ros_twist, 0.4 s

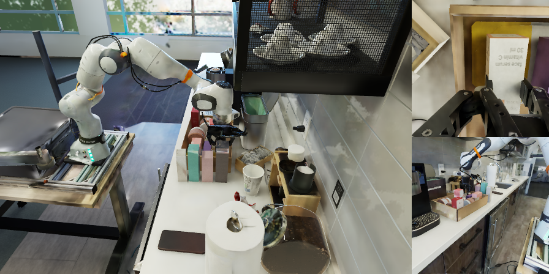R 672 -35 72, -1 0 -100, -100 -1 1, 35. Camera 729 -1108 862, -10 83 -55, 99 12 0

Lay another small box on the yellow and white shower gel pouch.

twist: {linear: {x: -0.001, y: -0.002, z: 0.005}, angular: {x: 0.00, y: 0.00, z: 0.00}}
gripper: {position: 0.046}
